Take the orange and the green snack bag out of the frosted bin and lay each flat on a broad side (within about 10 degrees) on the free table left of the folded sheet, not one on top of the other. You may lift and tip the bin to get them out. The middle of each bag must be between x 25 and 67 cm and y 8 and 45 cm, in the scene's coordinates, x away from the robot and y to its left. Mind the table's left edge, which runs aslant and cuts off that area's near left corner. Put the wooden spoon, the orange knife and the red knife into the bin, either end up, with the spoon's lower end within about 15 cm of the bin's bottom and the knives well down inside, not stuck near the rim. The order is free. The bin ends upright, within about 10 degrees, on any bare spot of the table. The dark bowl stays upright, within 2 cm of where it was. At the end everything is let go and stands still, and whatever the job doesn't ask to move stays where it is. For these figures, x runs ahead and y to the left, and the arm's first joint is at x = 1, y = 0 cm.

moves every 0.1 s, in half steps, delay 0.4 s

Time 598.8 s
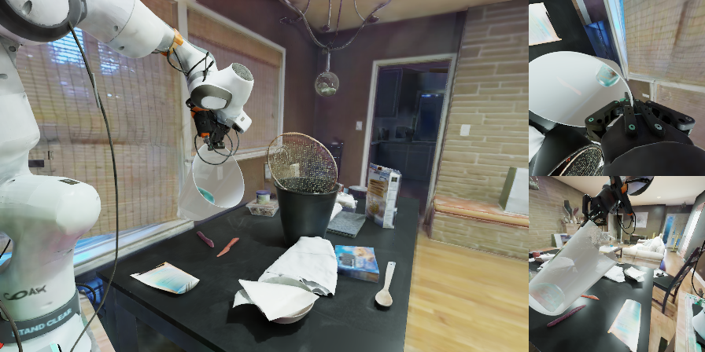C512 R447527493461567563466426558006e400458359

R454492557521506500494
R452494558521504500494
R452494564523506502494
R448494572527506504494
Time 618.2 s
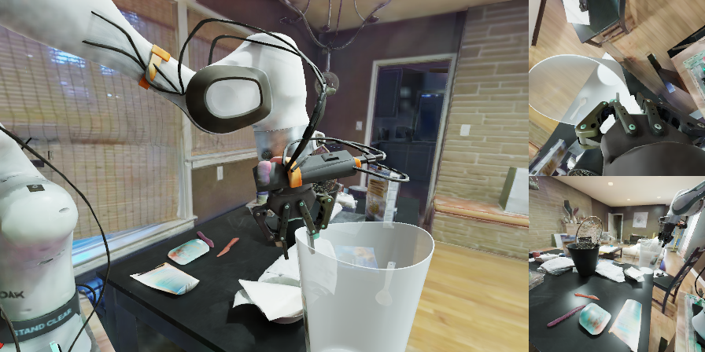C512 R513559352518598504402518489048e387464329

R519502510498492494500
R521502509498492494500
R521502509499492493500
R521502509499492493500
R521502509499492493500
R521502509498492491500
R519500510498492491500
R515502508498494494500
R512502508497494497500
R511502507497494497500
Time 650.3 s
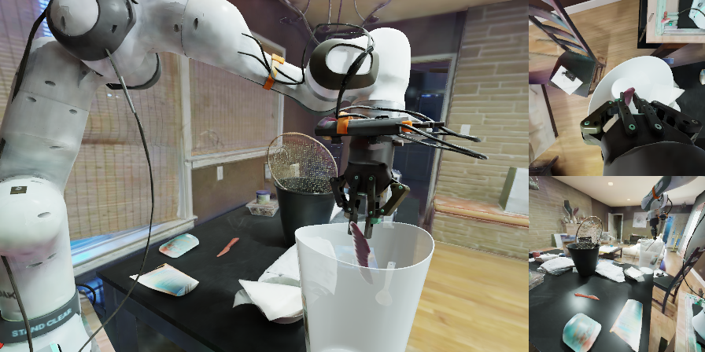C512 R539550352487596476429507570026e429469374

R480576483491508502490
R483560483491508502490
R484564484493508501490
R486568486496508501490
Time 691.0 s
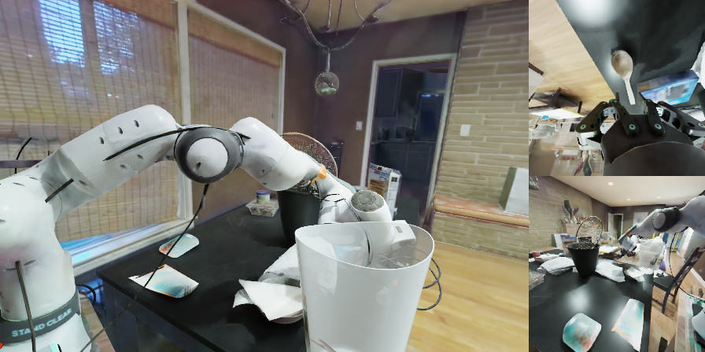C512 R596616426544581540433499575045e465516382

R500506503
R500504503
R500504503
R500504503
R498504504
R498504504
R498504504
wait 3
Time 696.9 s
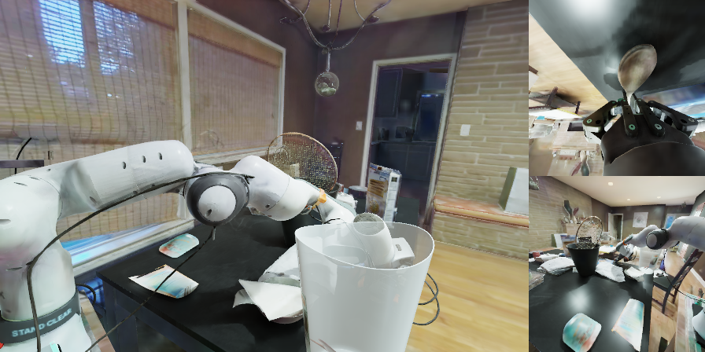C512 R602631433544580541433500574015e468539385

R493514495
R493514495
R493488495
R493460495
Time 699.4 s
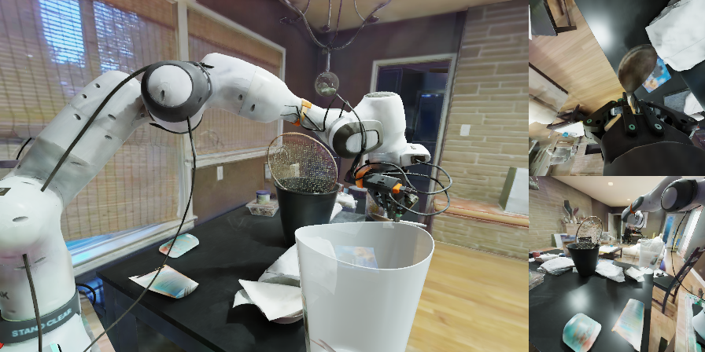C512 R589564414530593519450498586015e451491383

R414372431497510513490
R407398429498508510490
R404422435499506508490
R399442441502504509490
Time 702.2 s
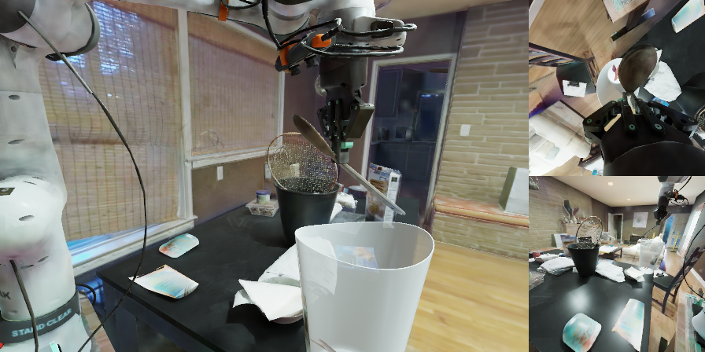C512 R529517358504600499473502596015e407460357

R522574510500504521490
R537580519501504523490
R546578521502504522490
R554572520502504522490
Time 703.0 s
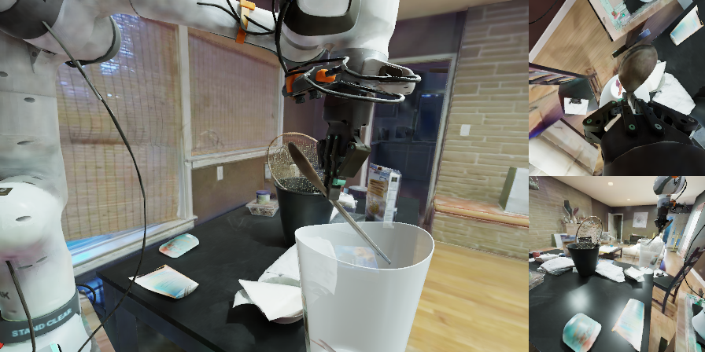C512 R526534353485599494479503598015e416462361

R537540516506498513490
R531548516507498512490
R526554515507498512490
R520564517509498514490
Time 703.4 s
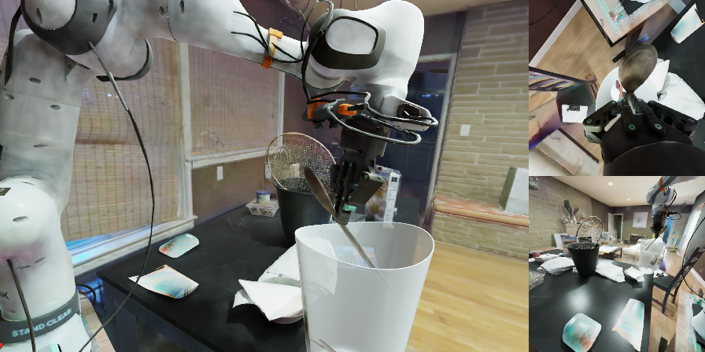C512 R531544354477597492483504598015e428468367

R513572515510496512490
R509578514510496512490e543534495
R506578513511496509490e536528493
R509550511511496504490
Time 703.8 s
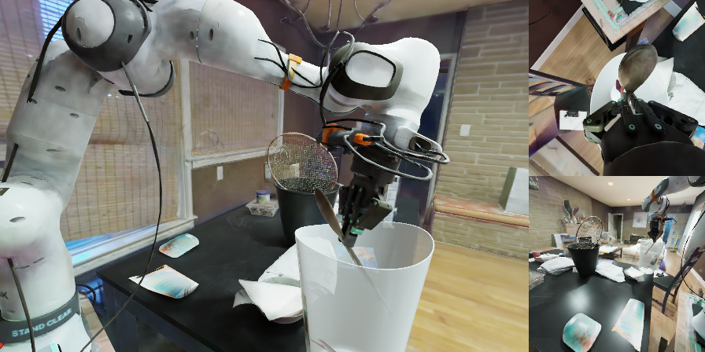C512 R534555355470595490484505599015e437474370

R511540509510496499490
R507532512512496498490
R506530513512496498490
R502530514513496497490
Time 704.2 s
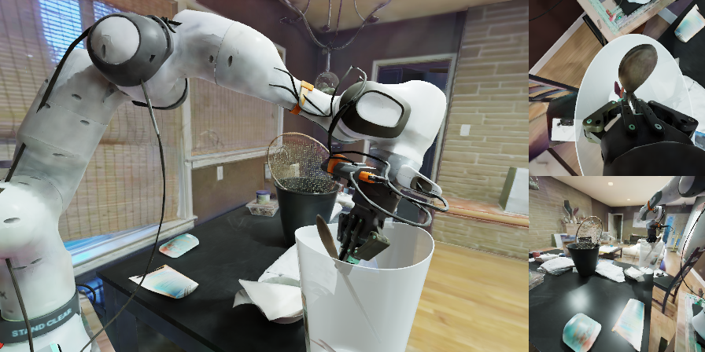C512 R534569355462592489484505599015e444479372

R502526514513496497490
R502520514513498497490
R503514516515498496490
R504512517515498496490
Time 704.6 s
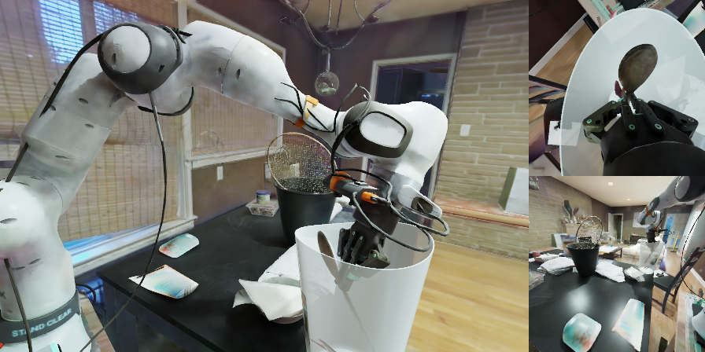C512 R534576354460591488484505598015e446482372

R504510517515498496490
R503510519515496496490
R503510519513496494490
R503504519513498494531
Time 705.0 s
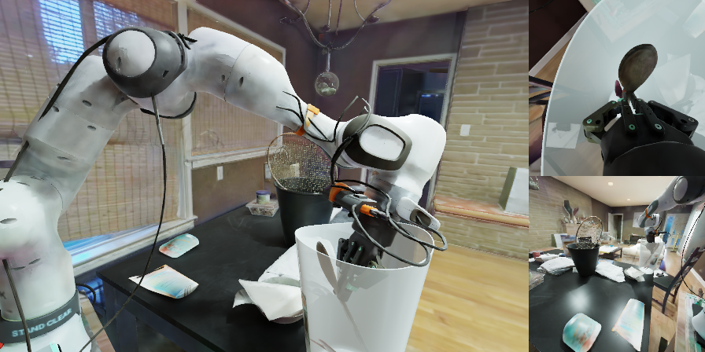C512 R534581354459591488484506598015e448483373

R501498517515498496531
R503494516515498496530
R504492517515498496522
R504492517515498496512
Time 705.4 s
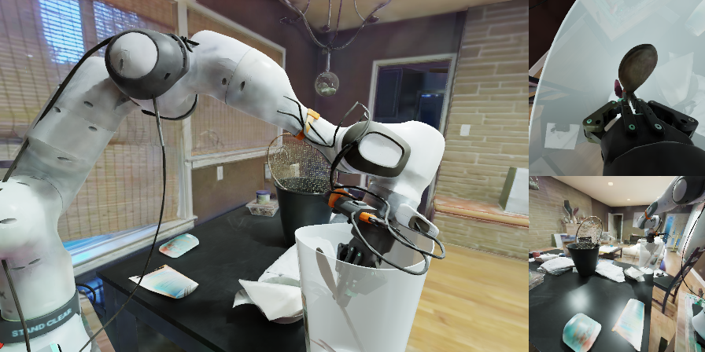C512 R534584354459591488483506598015e448484373

R504492517515498496500
R504492517515498496500
R504492517515498496500
R503490513512498495500
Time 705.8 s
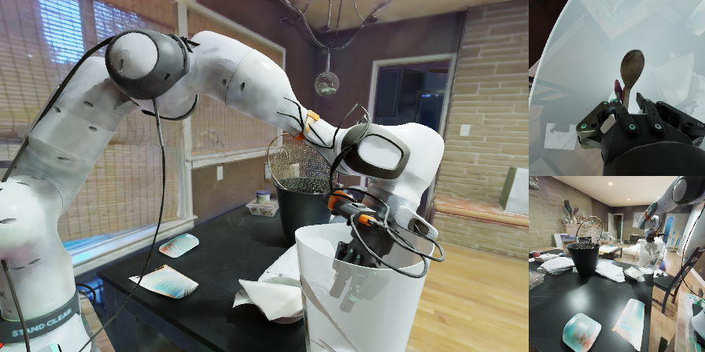C512 R533585354459591488483506598044e448484373

R501490510507498496500
R498488507
R496490508
R495492507
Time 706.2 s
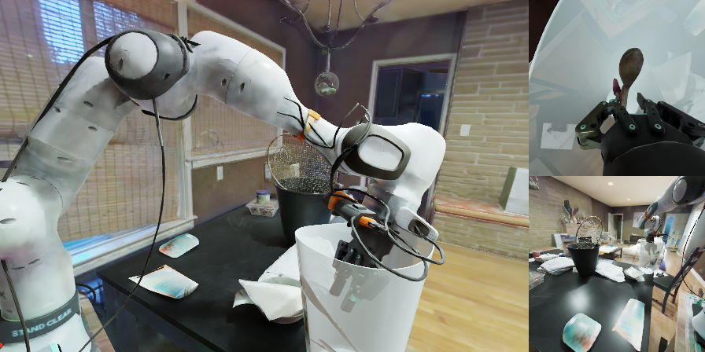C512 R534585355460591491483503599045e448484373

R497492505
R495492504
R495492504
R495492504
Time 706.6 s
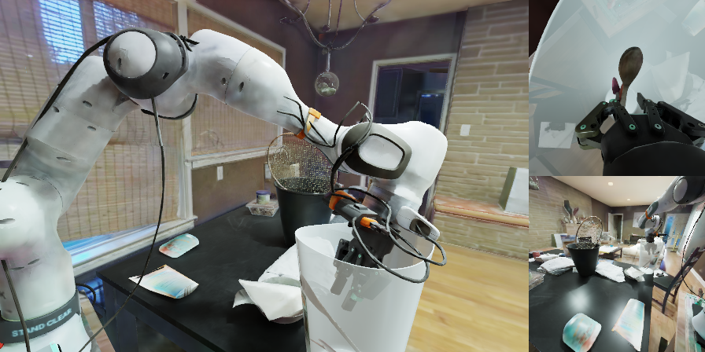C512 R534584356461592492483501598045e448483372

R495492504
R495492504
R495492504
R495494504
R495498504
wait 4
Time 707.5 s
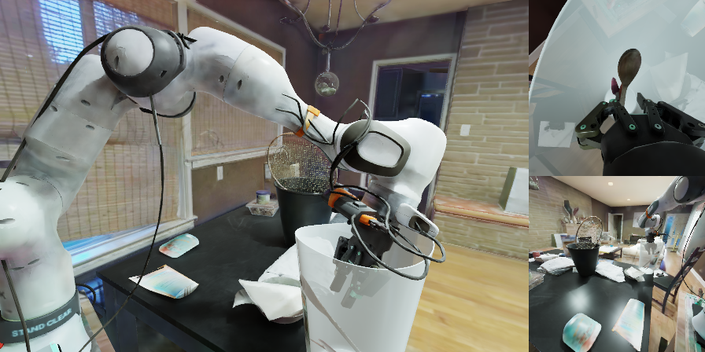C512 R534583356461592493482501598045e447483372

hold
hold
hold
R504478499
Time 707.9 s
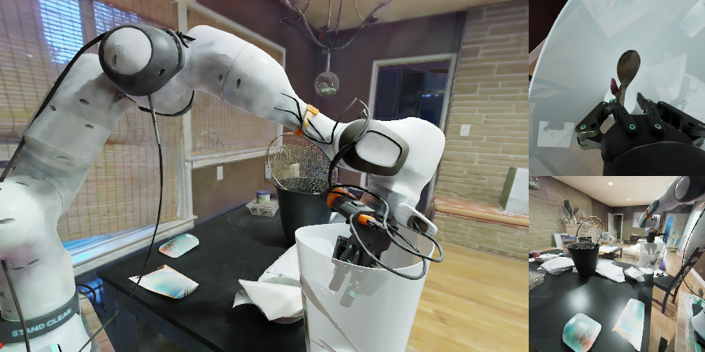C512 R534583356461592493482500598045e447482372

R504456499
R508420501500500497500
R510390499
R509364498499500496500
R509354495498500494500
R508352491498500494500
R505352491496500495500
R504360489495500497500
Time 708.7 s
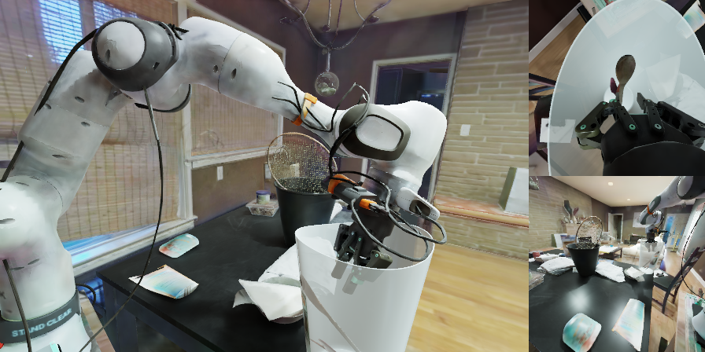C512 R535575357464593495482499598045e444480371

R505368488493500498500
R504386489493500501500
R504404489491500502500
R504438489493500504500
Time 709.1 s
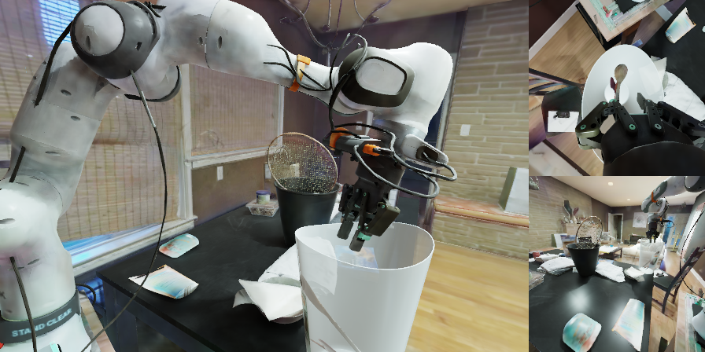C512 R536553358469595497482497598045e440475369

R504466489491500505500
R504488489491500505500
R504498489492500506500
R504500489492500506500
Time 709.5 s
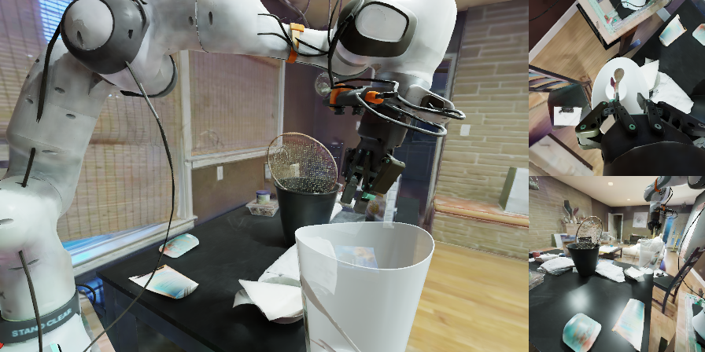C512 R537537358472596498482497598045e438474367

R504500489492500506500
R504498489491500505500
R504498489491500505500
R507498489493500504500
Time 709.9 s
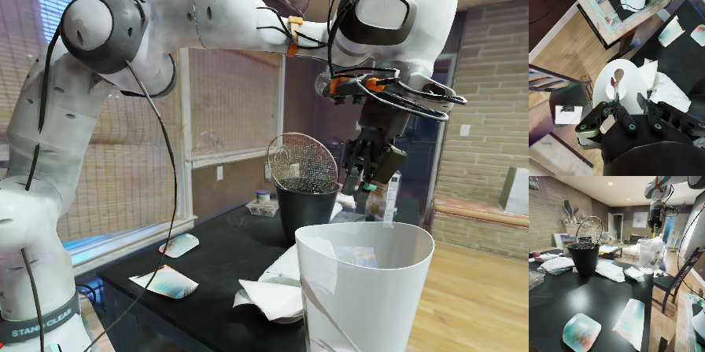C512 R536534358472596498482497598045e438474367

R508494491493500504500
R506492492494500502500
R506492492494500502500
R506494492494500502500
R506494492494500502500
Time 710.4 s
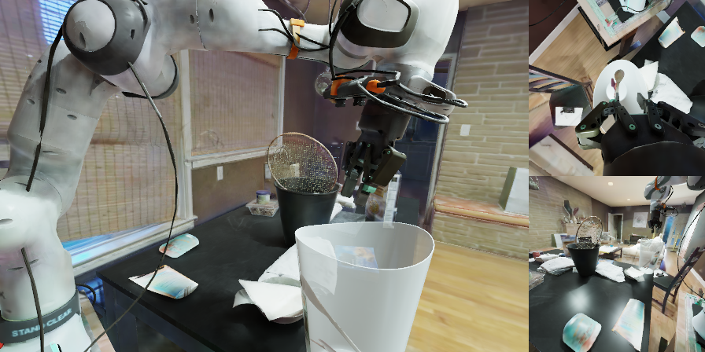C512 R536535358470595497482497598045e439475367

R506494492494500502500
R506494492494500502500
R506494492494500502500
R505494493494500502500
R505494493
R505494493
R506494495
R506494495
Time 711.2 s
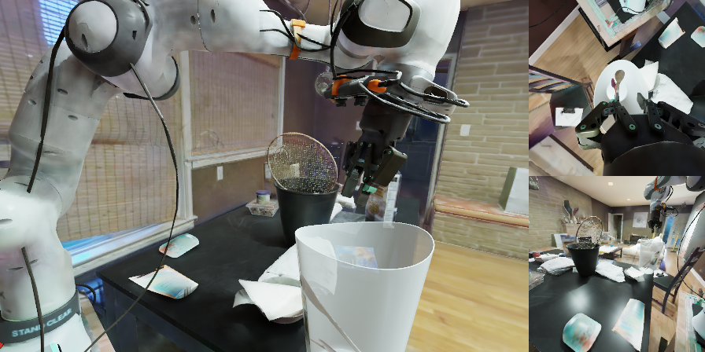C512 R536535358470595497482498598045e440475367

R508494494
R505496493
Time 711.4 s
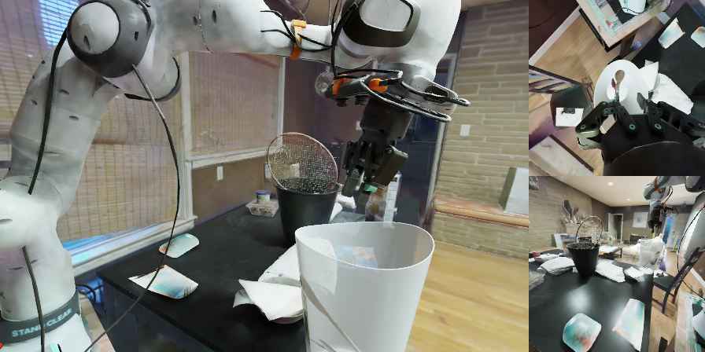C512 R537534358470595496482498598045e440476367

done
